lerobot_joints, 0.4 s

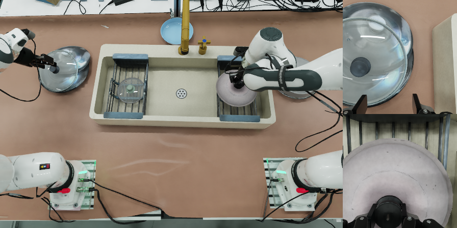R joints 3 2 26 -139 -1 142 32, 422 -290 131, 0 0 -100, -4 -100 0, 37. L joints 9 -7 9 -141 -24 139 34, 493 623 204, 24 -23 -94, -3 -97 23, 66. Camera -38 30 1035, 32 1 -95, 0 -100 -2
{"right_j1.pos": 2.9, "right_j2.pos": 2.4, "right_j3.pos": 25.7, "right_j4.pos": -139.3, "right_j5.pos": -1.3, "right_j6.pos": 141.7, "right_j7.pos": 32.0, "right_grip.pos": 41, "left_j1.pos": 8.6, "left_j2.pos": -7.1, "left_j3.pos": 8.7, "left_j4.pos": -140.8, "left_j5.pos": -24.0, "left_j6.pos": 139.0, "left_j7.pos": 34.5, "left_grip.pos": 74}

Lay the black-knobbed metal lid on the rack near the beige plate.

{"right_j1.pos": 3.0, "right_j2.pos": 2.6, "right_j3.pos": 25.6, "right_j4.pos": -139.1, "right_j5.pos": -1.3, "right_j6.pos": 141.7, "right_j7.pos": 32.0, "right_grip.pos": 0, "left_j1.pos": 10.0, "left_j2.pos": -4.5, "left_j3.pos": 9.7, "left_j4.pos": -140.6, "left_j5.pos": -20.5, "left_j6.pos": 143.3, "left_j7.pos": 36.6, "left_grip.pos": 74}
